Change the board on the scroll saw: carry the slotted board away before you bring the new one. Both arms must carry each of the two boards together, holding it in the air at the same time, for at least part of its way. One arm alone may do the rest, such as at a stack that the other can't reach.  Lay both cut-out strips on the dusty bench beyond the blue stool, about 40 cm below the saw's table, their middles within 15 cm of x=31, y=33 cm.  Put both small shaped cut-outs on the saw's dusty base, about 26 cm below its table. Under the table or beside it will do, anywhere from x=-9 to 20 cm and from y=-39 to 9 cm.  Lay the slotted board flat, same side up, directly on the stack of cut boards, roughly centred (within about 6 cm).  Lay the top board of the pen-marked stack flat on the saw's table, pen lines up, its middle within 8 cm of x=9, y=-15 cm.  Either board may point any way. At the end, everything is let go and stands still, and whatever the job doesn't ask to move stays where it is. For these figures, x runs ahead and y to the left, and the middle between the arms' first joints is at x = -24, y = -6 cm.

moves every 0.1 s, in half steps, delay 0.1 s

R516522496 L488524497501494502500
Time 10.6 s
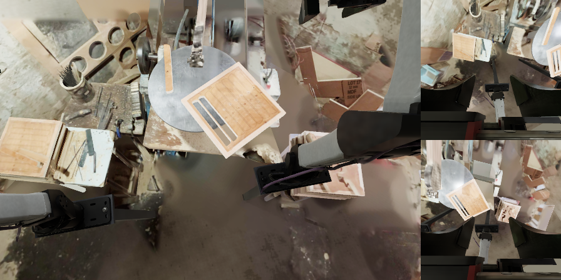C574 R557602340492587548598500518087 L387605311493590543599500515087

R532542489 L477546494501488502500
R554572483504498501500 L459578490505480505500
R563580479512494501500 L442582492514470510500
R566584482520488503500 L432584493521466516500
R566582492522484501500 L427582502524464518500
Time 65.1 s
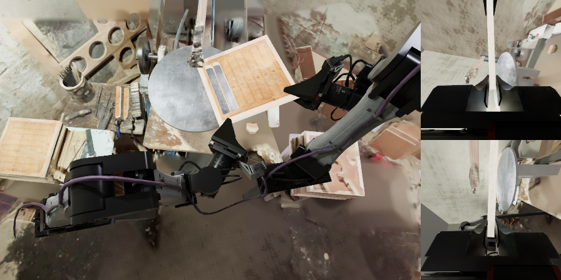C574 R554651326415515550514599496015 L518659304551500586517598490015

R548470489497532503490 L546478532496540499490
R548468491497532503490 L549478535496540499490
R547470493497534503490 L552478538496542499490
R540472496497530503490 L551480535496538499490
R533474498497528503490 L548484532496536499490
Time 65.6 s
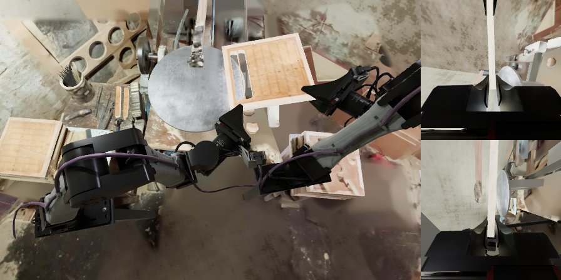C574 R566650326429515568513599493015 L525657313570500572515598486015

R519480497497520503490 L538490522496528501490
R511486497497514503490 L533498510494524500490
R499492496496508501490 L523504498493516502540
R493494494 L516506494493510502540
R491494494 L515506489496508501540
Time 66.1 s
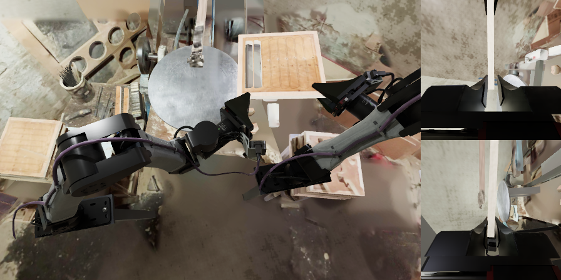C574 R571647327438513577509599490015 L529655319577501563513598483037

R494502492500498494490 L515494489499508498530
R494504492502498492490 L515492489499508498525
R494506492502496490490 L515486491499508496512
R492508492503496488490 L515478491502506492500
R494508492503496488490 L513478491502506492500
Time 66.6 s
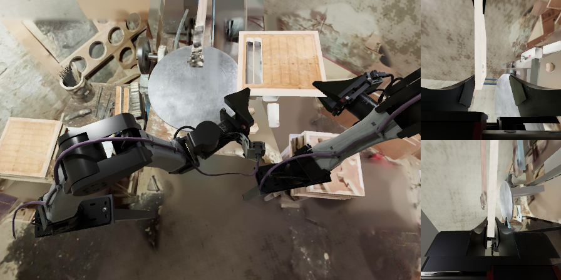C574 R571646327438513578506599488015 L529658319578505563510598481082

R494508492503496488490 L515478491502506492500
R494508492503496488490 L500476482501508494500
R494506492503496488490 L489476470499508498500
R494508492503496488490 L466476454498510501500
R494504492502496490490 L445470441497510503500
R523506491501506494490 L439462437498508501500
R550512488500512494490 L445458439498508500500
R593526476498520493490 L432446467494496492500
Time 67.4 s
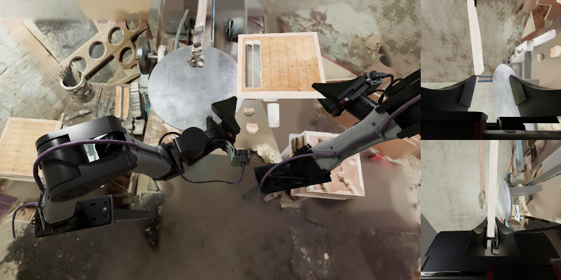C574 R572646326439514578507599488015 L518662313578514561501597476082

R619540468499522489490 L420430490490484483500
R622556448498518485490 L399420510487470476500
R609564428496512484490 L381424522484460473500
R584572412493506488490 L364440526484452475500
R566574401491502494490 L357452520484450475500
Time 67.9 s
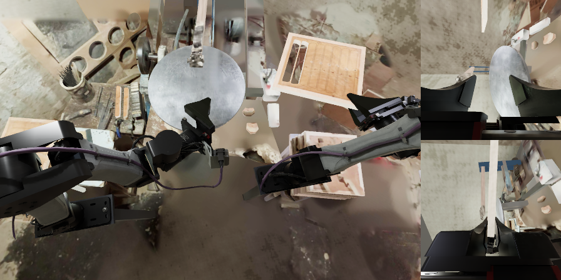C574 R600654320463514592504599487015 L500658311570520569506594466082

R543578393490500500490 L356466516484450475500
R530582388491498504490 L352474515484448475500
R510586385492498506490 L355484519485448478500
R498590384494496507490 L356492522484448480500
R482590382495496505490 L359504529482450481500
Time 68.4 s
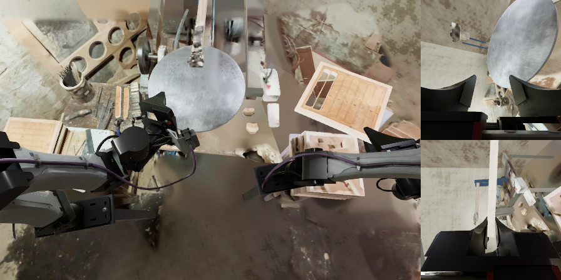C574 R617671300483517597503599484015 L471658316546526585525588459082

R474592380495496503490 L362514532480452483500
R465588376496500501490 L368522533478456482500
R459586374498502501490 L377530531475460484500
R451578374498504501490 L386534529474466481500
R449570376498504501490 L396536528472472479500
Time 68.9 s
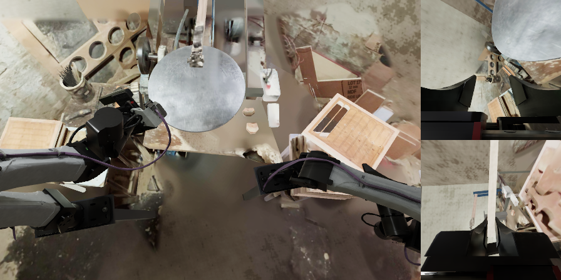C574 R622689276505517598498599483015 L441665325514539591545579458082

R445566406498496501490 L406532528473476475500
R446566435501488504490 L418530533472480470500
R446560470504480509490 L425528537475482467500
R444556492505474512490 L426530533474484465500
R444548502507472512490 L427530527476484465500
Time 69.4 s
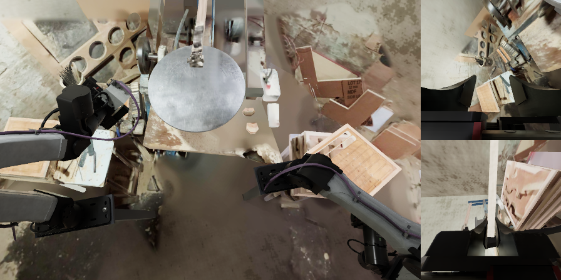C574 R623704258522521595500598479015 L417675330498556583563565457082

R446546503507472512490 L427526527476484463500
R447546505508474510490 L427522527478482464495
R446546509507474512490 L423520528481482462495
R443544513507474512490 L417520527481480462495
R441546512507474512490 L411522527480480464500
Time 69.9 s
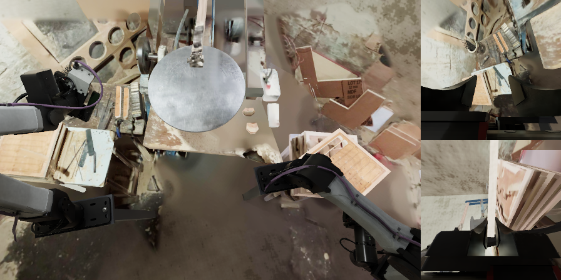C574 R623718257520520596499598479015 L392684335493573568585540465078

R441548512506474510490 L408522531482480467500
R441554514504474507490 L407524533481480468500
R441552514502474507490 L407528534480484472500
R441554512499472504490 L406534536477486476500
R442544508496472499490 L411540535476490480500
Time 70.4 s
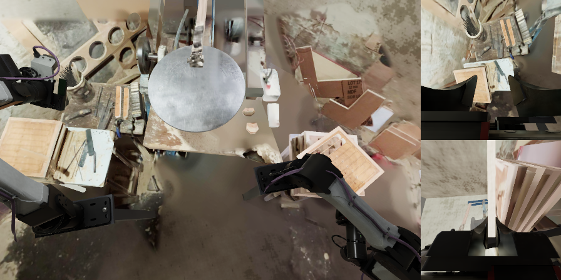C574 R622725259521516596494599485015 L366692342493583555596521480077

R445536507495470497490 L413546534473492483500
R445532505493470496490 L416556524473494485495
R446530503493470496490 L416560516473494485495
R446530503493470496490 L415568503475496485500
R446530503493470496490 L414572497474496487500
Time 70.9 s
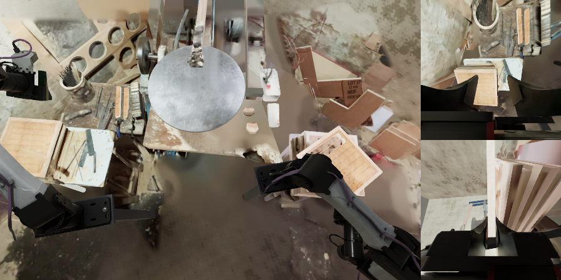C574 R621727259521515596492599486015 L342705350495591541599510490072

R445530505493470496540 L421576495480498489500
R445530505493470496540 L429576497484500490500
R445530505493470496540 L448572493490502491500
R445530505493470496533 L460566494494504492500
R446530503493470496529 L481552493496506493500
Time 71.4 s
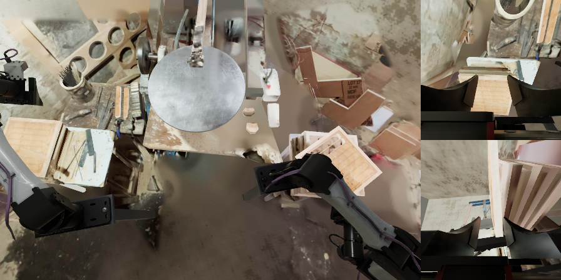C574 R621727259521515596492599486063 L323724351496594533600505497072

R448528503493470496514 L488542499500508494500
R450526502493470494500 L500536498501508494500
R451524500493470494500 L506534501503508495500
R450524502493470496500 L510530502503508495500
R448522503493470496500 L506524508505508497500
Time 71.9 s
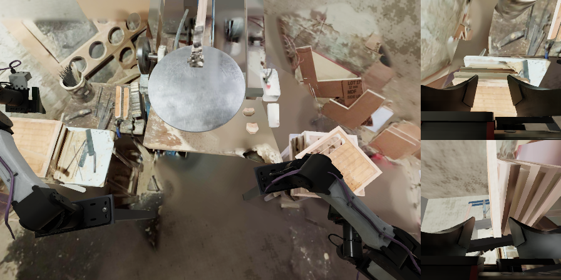C574 R621728259521515596493599486085 L319735348498595530600503498072

R448520503494470499500 L505508514507508498500
R448522503494470499500 L501494519508508500500
R448520503494470499500 L499486522508508500500
R448520503494470499500 L500484523508508500500
R448520503494470499500 L500484523508508500500
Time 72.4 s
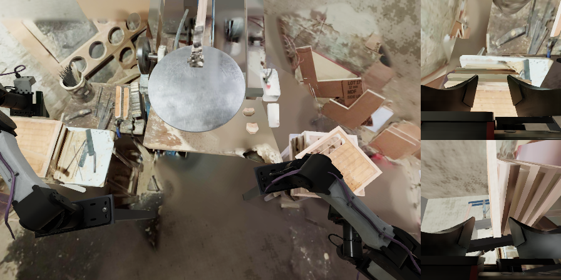C574 R621728259521515596493599486085 L320739346499596529600502497072

R448520503494470499500 L503486519508508500500
R448520503494470499500 L503488519508508500500
R450520502494472499500 L504488517507508498500
R458516502494476499500 L506488518507508498500
R467512498494480499500 L504488517507508498500
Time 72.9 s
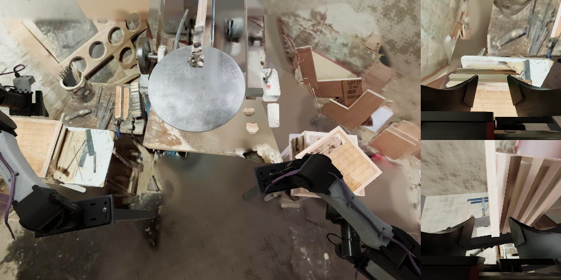C574 R618729260517516597494599485085 L319739347499596529600502497072

R472510497494482499500 L504488517507506498500
R474510498494482499500 L506488518507506498500
R474510498494484499500 L506488516507506498500
R474510498494484499500 L506488516507506498500
R476510498494484499500 L506490516507506498500
R476510498494484499500 L509490515507506498500
R476510498494484499500 L509490515505506497500
R476510498494484499500 L509490513505506497500
R476510498494484499500 L509490515505506497500
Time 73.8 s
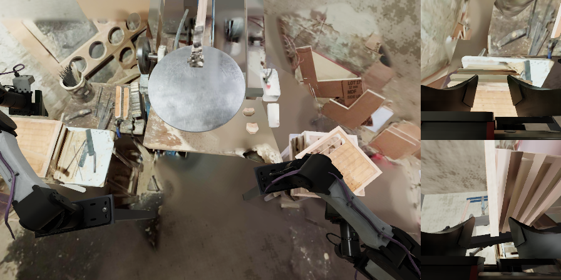C574 R617729260515516598495599485085 L319739347499596530600502497072

R478508497496486499500 L507490514507506498500
R482508498496490499500 L507490514507506498500
R490506498496492499500 L507490514507506498500
R492506498 L509490515505506497500
R494506499 L509490515505506497500
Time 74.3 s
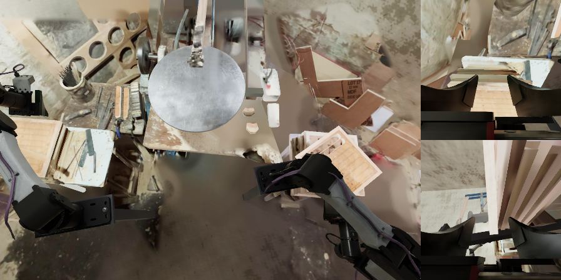C574 R615730260510517598496599483085 L319739347499595530600502497072

R496506499 L507490512505506497500
R496506499 L505490514504506499500
R498506500 L505490514504506499500
R506504485492492500500 L509488496504508499500
R514504470485486500500 L514486479504510499500
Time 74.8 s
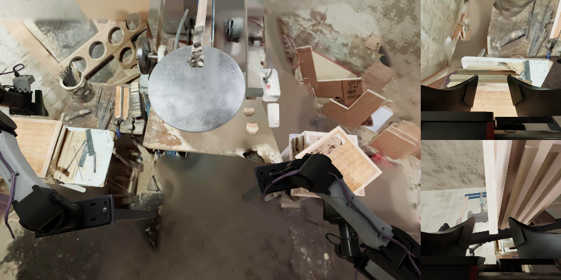C574 R615730260510517598496598483085 L320739347500595530600502496072

R524502452477478502500 L513480466504510499500
R532496440472474505500 L500464461506504501500
R537476435469472507500 L490466450
R538456431467470510500 L486470441
R535422441463470509500 L483476428493500502500
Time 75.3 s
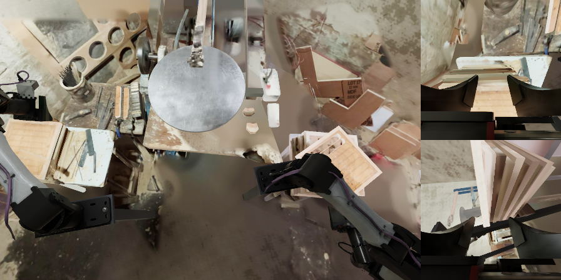C574 R619733252498531595502595469085 L324740343503593537600501491072

R539394444460468504500 L483482413489500501500
R534408455468478502500 L481488419485498502500
R528420472468480494500 L481492421485496502500
R508428494470482495500 L484494424485496502500
R501432504470482495500 L485496420483496504500
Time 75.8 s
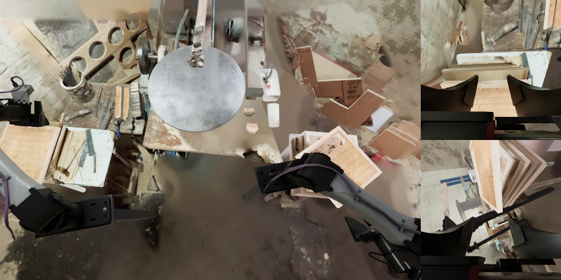C574 R622718247481545587506589455085 L323738337504591540599500490072

R515440508467482485500 L484498414481496503500
R522446512464486479500 L485500410481496503500
R513448524468488480500 L486502406479496503500
R507454531472490481500 L487504404479496501500
R507466531474492479500 L488506406477496502500
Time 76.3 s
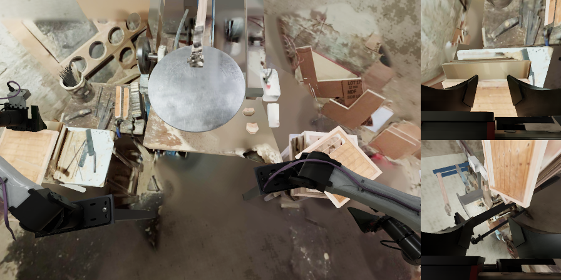C574 R617702256469553579511585448085 L322736332503591542599501490072

R508476527478494480500 L490508409477496502500
R516490510480498481500 L493510414475496502500
R519496505482500481500 L493510420475496502500
R517496504482502481500 L495512422475494502500
R515494508484502484500 L495512422475494502500
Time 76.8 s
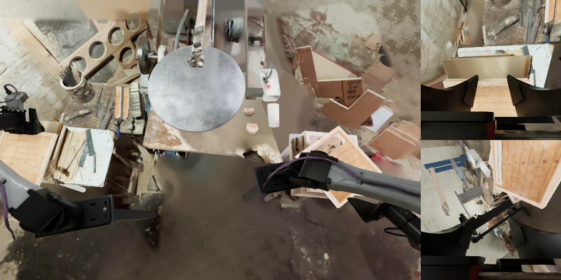C574 R613696263466557575516582445085 L321736330504590544599501489072

R517494506484500482500 L495512422473494501500
R522498501486502482500 L494512424473494501500
R524502496486502482500 L494512424473494501500
R524502496488502483500 L494512424473494501500
R523500500488502483500 L494512424473494501500
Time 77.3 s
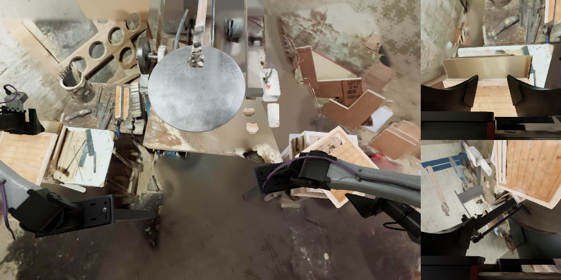C574 R611694266465558573517581444085 L321736330504590544599501489072

R520498501488502483500 L494512424473494501500
R520498501488502481500 L494512424473494501500
R526500496488502481500 L494512424473494501500
R529504493488504481500 L494512424473494501500
R531506491488504483500 L494512424473494501500
